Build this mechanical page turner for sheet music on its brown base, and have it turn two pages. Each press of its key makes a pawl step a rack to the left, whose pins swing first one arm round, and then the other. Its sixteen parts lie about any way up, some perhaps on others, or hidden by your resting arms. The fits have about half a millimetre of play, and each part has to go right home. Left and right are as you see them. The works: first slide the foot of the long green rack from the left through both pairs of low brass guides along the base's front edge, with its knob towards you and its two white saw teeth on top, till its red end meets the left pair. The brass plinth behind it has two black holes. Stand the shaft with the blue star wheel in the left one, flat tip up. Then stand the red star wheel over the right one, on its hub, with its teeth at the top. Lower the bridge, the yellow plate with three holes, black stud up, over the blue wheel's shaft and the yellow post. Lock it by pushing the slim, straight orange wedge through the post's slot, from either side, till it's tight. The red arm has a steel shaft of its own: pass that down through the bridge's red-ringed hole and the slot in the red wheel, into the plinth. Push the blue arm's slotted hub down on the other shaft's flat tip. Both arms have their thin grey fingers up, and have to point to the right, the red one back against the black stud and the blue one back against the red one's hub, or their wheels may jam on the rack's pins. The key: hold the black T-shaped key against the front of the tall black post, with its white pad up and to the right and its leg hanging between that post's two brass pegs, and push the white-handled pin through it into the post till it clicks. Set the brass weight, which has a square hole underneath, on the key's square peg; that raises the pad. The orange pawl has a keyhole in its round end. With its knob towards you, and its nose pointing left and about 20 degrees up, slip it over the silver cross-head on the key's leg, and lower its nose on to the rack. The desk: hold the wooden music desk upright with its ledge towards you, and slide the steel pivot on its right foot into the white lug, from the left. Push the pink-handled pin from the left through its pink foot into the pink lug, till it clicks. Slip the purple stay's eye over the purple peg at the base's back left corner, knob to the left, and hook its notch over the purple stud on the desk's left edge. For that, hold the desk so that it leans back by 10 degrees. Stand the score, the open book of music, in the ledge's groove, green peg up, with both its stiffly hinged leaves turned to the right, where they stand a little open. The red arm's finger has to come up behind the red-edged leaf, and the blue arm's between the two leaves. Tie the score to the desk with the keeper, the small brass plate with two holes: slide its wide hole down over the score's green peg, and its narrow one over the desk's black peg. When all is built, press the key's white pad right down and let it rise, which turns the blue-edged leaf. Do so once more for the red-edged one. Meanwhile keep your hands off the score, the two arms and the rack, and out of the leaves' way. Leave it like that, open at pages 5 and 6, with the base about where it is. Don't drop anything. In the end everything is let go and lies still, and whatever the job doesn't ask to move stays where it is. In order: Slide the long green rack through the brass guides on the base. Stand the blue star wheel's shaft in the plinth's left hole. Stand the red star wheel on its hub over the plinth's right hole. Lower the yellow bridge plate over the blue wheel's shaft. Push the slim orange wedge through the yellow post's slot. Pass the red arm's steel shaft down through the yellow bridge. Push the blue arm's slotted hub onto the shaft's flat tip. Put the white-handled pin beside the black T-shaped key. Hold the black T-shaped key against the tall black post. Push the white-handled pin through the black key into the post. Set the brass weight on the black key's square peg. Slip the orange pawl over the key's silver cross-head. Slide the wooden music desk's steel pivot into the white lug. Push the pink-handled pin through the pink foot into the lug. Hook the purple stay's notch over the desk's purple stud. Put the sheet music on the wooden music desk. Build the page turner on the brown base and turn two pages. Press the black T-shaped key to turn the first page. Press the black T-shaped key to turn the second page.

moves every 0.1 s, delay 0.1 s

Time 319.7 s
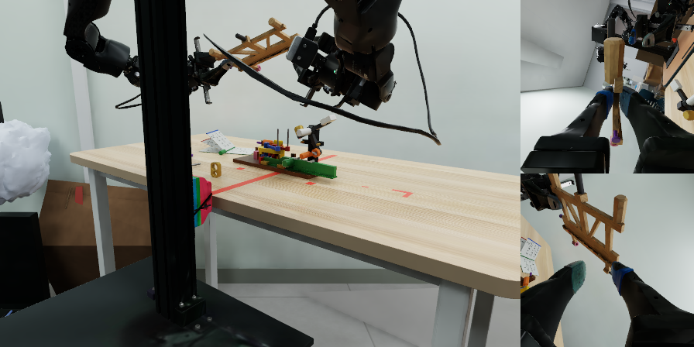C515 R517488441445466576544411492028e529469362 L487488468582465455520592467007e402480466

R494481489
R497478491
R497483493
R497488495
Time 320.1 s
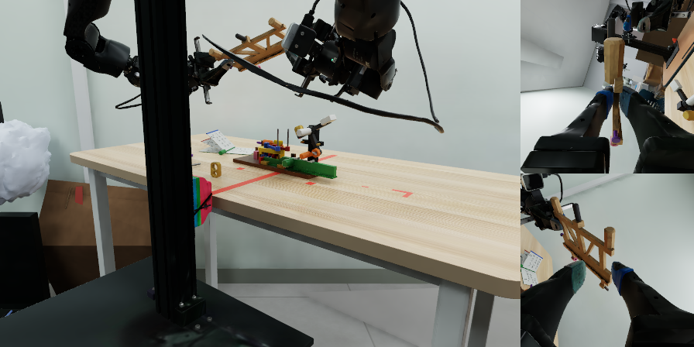C515 R515481438444465575545411492028e528466359 L487488468582465455520592467007e402480466

R496492500
R495495503
R495496503
R496496503e496503497
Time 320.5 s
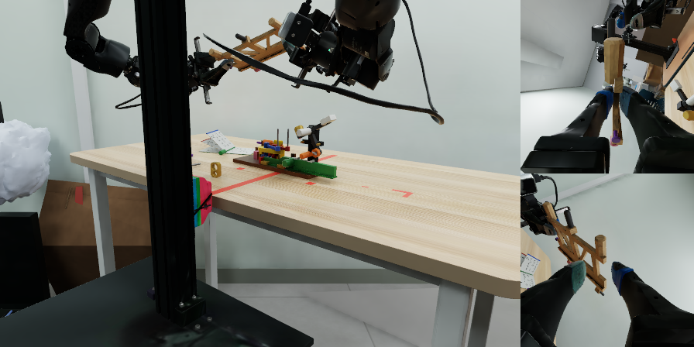C515 R514478439444464575546411491028e529464357 L487488468582465455520592467007e402480466

R496496504e496504497
R495496504
R495498503
R497499501
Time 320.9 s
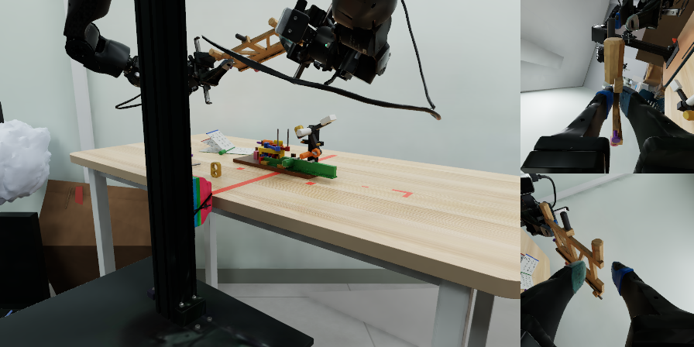C515 R513476440444465575544411491028e528465357 L487488468582465455520592467007e402480466

hold
hold
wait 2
R495499504
R492498508499500501500
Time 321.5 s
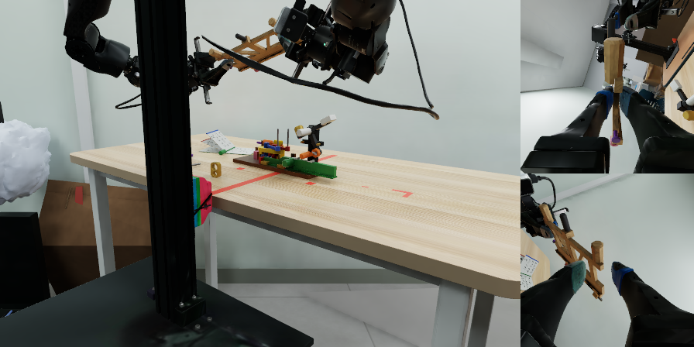C515 R512476441444466576544411492028e528465357 L487488468582465455520592467007e402480466

R491497508
R494498505
R496498504
R496498505
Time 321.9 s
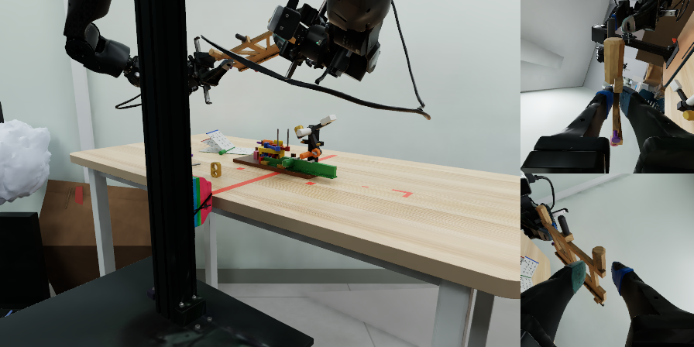C515 R510475443445465576545411492028e528466357 L487488468582465455520592467007e402480466

R495497506
R494497506
R494497505
R496498503
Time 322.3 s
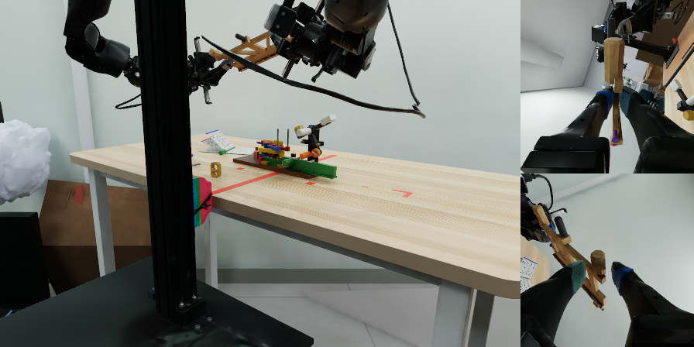C515 R508474445445465576545411492028e528467358 L487488468582465455520592467007e402480466

R498499501500500501472e497505500
R499500501500500501472e497505500
R500500500501500501486
R500500500501500500486
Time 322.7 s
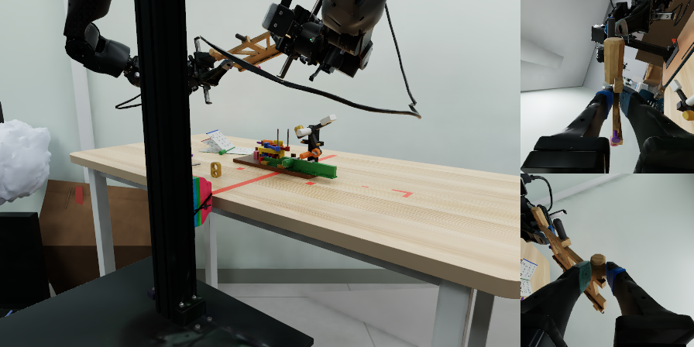C515 R507474446445465576545411492015e527468358 L487488468582466455520592466007e402480466

R499500500500500500486
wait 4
L500500500500500500514
L500500500500500500507
hold
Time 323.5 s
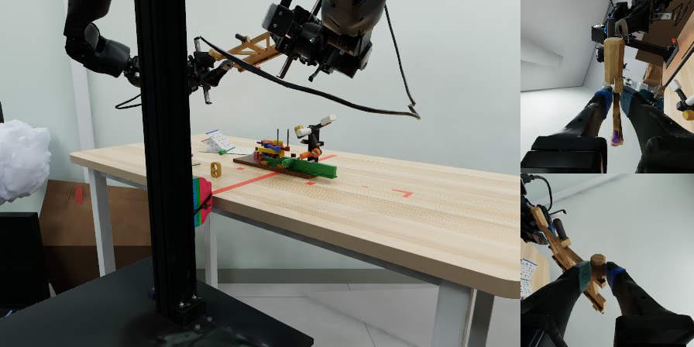C515 R507474446445465576545411492015e527468358 L487488468582466455520592466012e402480466

hold
hold
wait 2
L495502504
L489505507
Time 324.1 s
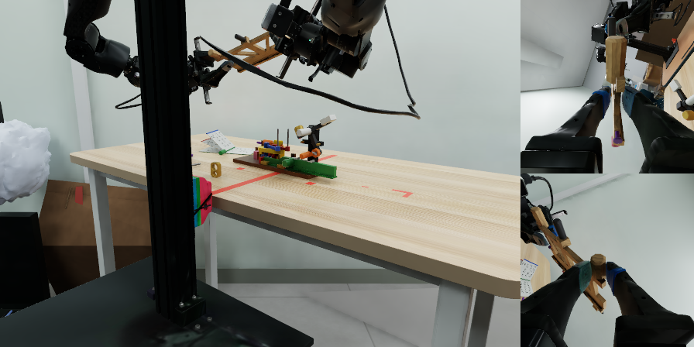C515 R507474446444465576545411492015e527468358 L486488468582465454520592466014e402480466

L483508511
L479510513
L485509510496495505517
L493508506491490509517
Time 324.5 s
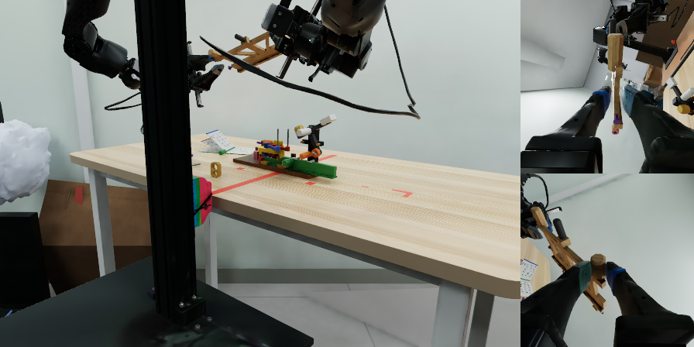C515 R507474446444465576545411492015e527468358 L480491471583465456520592465017e400479465

L495507502488490510509
L495506501487490510500
L495508501488490510500
L494510500488490510500
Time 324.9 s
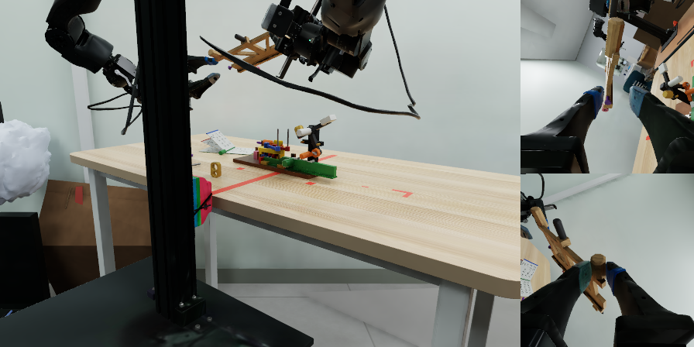C515 R507474446444465576545411492015e527468358 L478494473593472475514587454030e393475463

L493511501487490510500
L492512501487490511500
L492514501488490511500
L492515501488490510500e490492491
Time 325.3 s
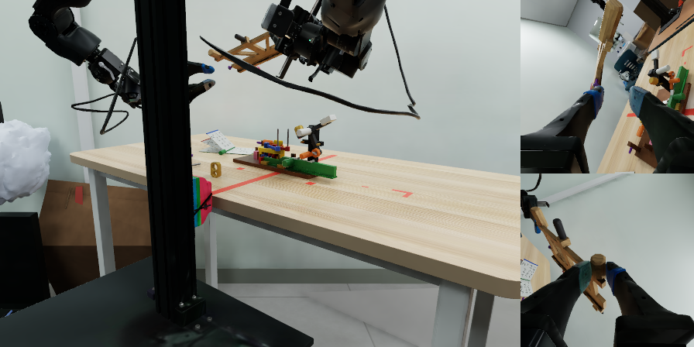C515 R507474446444465576545411492015e527468358 L475500474598483494510580440030e388470461

L491516502488490510500e491493490
L490517502487489510500
L490518501487490510500
L490518501488490510500
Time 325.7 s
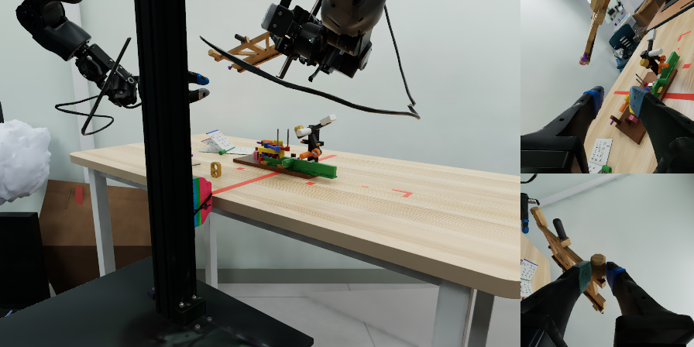C515 R507474446445465576545411492015e527468358 L472506475599497511510569429030e385467458

L490519502488490511500
L489520501488490511500
L489520501488490510500
L489520501487490510500
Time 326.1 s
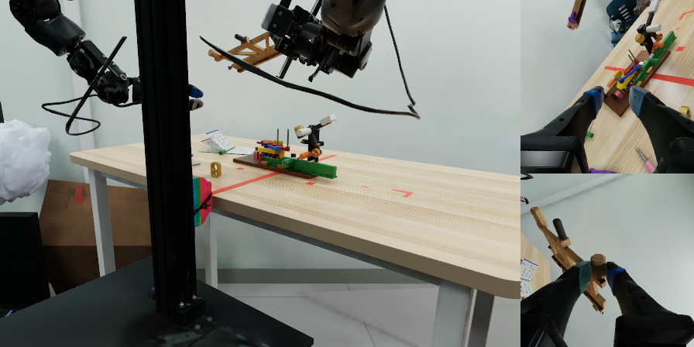C515 R507474446445465576545411492015e527468358 L467516477595517527513556418030e383464457

L489520501487490510500
L489521501488490510500
L489521501488490510500
L489520500487490510500
